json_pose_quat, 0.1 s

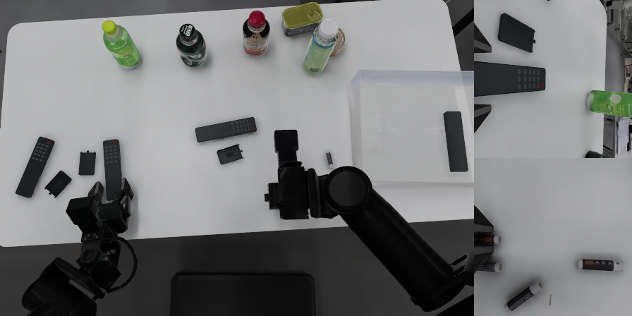R 371 -93 16, 0 0 -100, 5 -100 0, 15. L 403 316 18, 84 13 -53, 15 -99 0, 56. Camera 304 1 853, 20 2 -98, 1 -100 -2
{"right": {"position": [0.371, -0.093, 0.016], "rotation": [0.000, -1.000, -0.023, 0.001], "gripper": 0.015}, "left": {"position": [0.403, 0.316, 0.018], "rotation": [0.036, -0.872, -0.065, -0.484], "gripper": 0.056}}

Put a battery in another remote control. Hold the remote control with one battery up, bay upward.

{"right": {"position": [0.371, -0.094, 0.016], "rotation": [0.000, -1.000, -0.022, 0.001], "gripper": 0.012}, "left": {"rotation": [0.037, -0.872, -0.064, -0.485], "gripper": 0.053}}
